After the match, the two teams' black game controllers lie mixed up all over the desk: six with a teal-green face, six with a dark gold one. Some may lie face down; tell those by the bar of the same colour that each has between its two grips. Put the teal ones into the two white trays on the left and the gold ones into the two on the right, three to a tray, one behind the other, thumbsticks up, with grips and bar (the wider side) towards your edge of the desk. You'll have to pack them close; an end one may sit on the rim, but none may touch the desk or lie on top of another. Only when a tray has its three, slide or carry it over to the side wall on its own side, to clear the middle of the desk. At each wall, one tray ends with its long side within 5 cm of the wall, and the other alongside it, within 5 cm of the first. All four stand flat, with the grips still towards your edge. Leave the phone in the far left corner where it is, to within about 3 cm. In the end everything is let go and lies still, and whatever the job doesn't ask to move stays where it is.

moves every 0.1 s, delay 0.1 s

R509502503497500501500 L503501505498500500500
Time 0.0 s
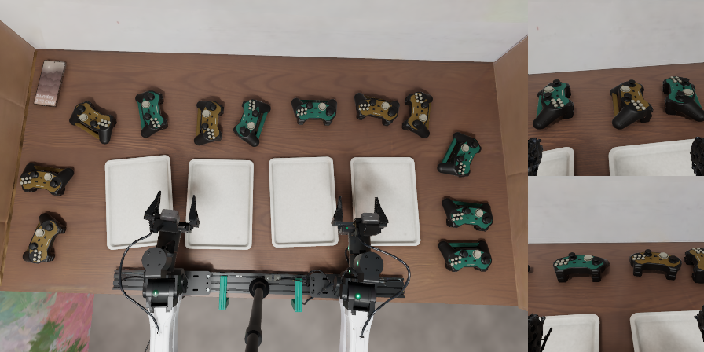C580 R565742277505511599600494496092 L441743280513510599599503487092

R517503507495501502500 L507503510495500501500
R524504510492500504500 L510506516491500501500
R523501512491497504500 L510504518490499501500
R525495514492495504500 L511497523490499502500
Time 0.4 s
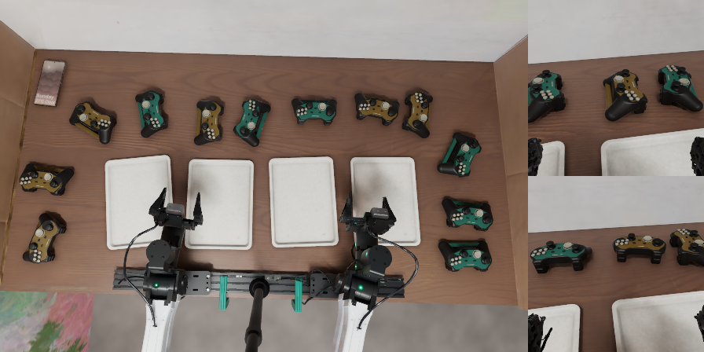C580 R576748278513524596599499487092 L444748284516521597599503484092

R525490516493494504500 L513492526490499502500
R526490517493494504500 L516493531489499502500
R528489518494495503500 L518493534489499502500
R531488519494496501500 L520493537488499502500
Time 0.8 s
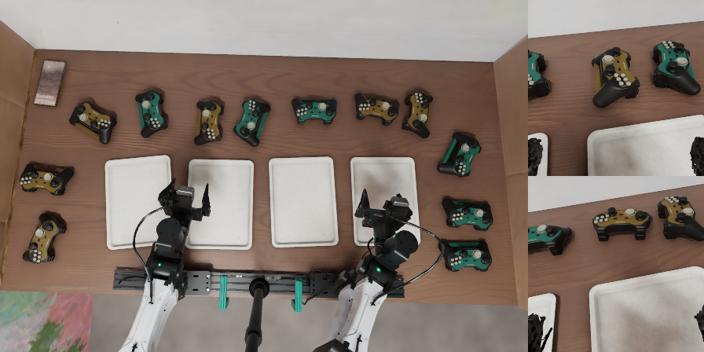C580 R587751282510539592599507486092 L450751292516538591598503481092

R533489520494497501500 L521493538488499502500
R535490519494498500500 L522494537488500501500
R537491519493500500500 L522496537487501501500
R539492518493501500500 L524494538488501501500
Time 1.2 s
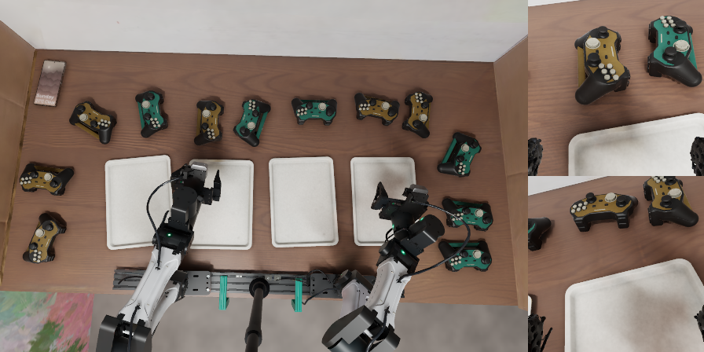C580 R599754287508551585598512483092 L457754302515557581598503480092

R541492519493501500500 L526494539488502501500
R543493519492502500500 L527495539488503500500
R544494519492503499500 L528496539488503500500
R546494518492504498500 L530497538488504499500
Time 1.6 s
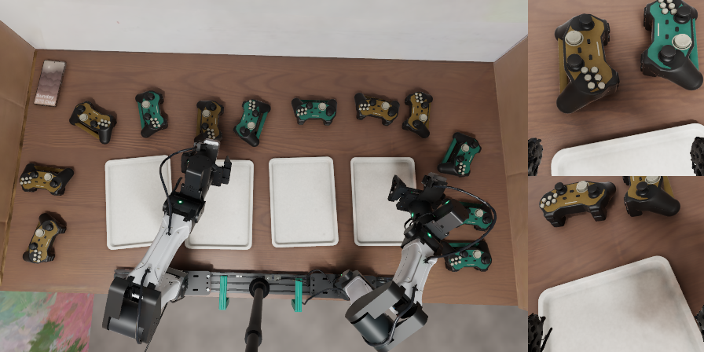C580 R611755292506562578596516479092 L463756314513572568598503478092

R547496517491505499500 L532498537488505498500
R548497516490505499500 L531497535488505498500
R549497516490506498500 L531498534489505498500
R549498516491506497500 L529497532490505497500
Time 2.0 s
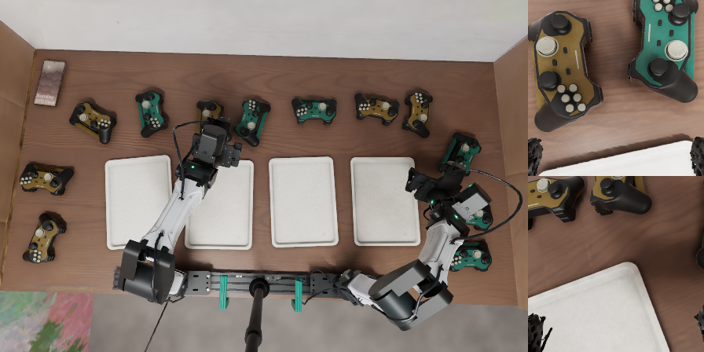C580 R624757296506572569594518472092 L471758324513584553597500476092

R549498516490506497500 L528499529491504497500
R548499514490506498500 L526499526492504497500
R547499514491507497500 L525500525493504498500
R544499513492506497500 L524500522493504498500
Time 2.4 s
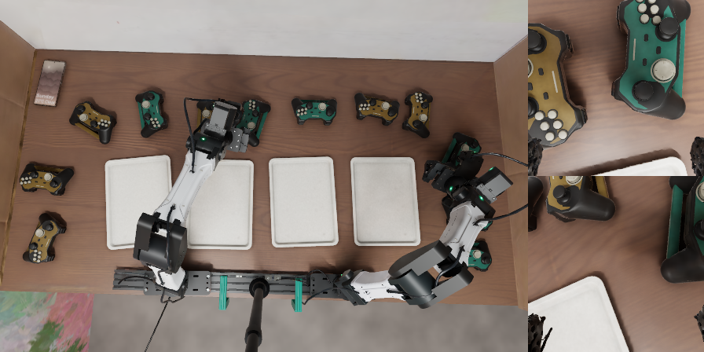C580 R637759301508581558592516465092 L476759331514590541596497474092

R540499511492506498500 L523500521494504498500
R538499510493506498500 L521500519495504497500
R536498509494506497500 L520501518495504497500
R533499508494506497500 L519503516495504497500
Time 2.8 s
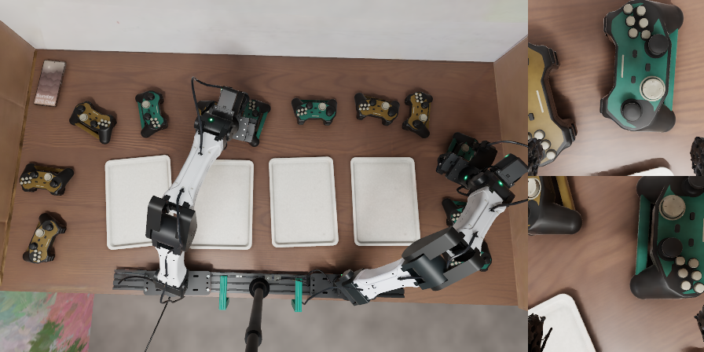C580 R646760304509586550590514459092 L480759336514593533596495473092

R531499507494506498500 L518505515496504498500
R529499506495506498500 L515507512497503498500
R527500506496506498500 L514508509498503498500
R524501505497506499500 L512509507499503498500
